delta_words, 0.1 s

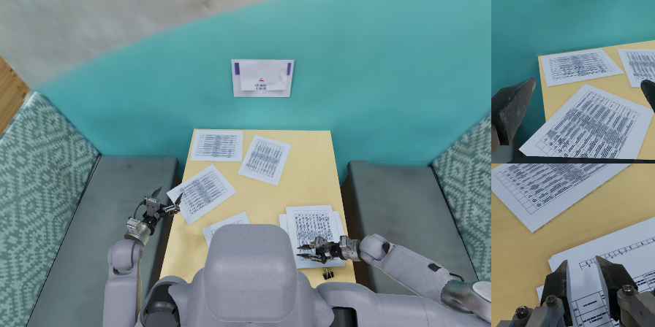R 198 1125 323, -76 63 16, 20 -1 98, 26. L -313 953 518, 31 22 92, 95 3 -32, 88. Camera 1198, -2 83 56, 100 2 0

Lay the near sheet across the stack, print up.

R left 28 up 3 away 16 cw 5 tipleft 1 open 1
